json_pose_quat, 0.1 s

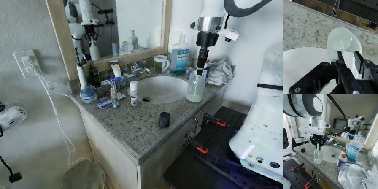R 279 -76 152, 0 -2 -100, -30 95 -2, 25. Camera 49 535 379, 61 -61 -50, -71 -70 -1
{"arm": {"position": [0.279, -0.076, 0.152], "rotation": [0.004, 0.152, -0.988, 0.009], "gripper": 0.025}}

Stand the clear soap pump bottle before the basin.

{"arm": {"position": [0.280, -0.071, 0.148], "rotation": [-0.001, 0.165, -0.986, -0.003], "gripper": 0.000}}
